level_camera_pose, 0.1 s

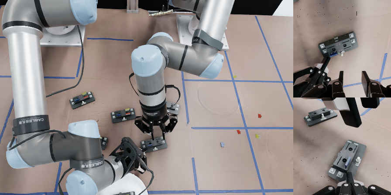R 35 778 218, 55 68 49, 66 0 -75, 0. L 80 682 245, 19 93 -32, 98 -21 -2, 32. Camera 798, 5 86 50, 100 -6 0
R509694305555568549566500425000 L520671311519593468598479498032

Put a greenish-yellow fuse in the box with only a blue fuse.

L522666312524591467594470484032
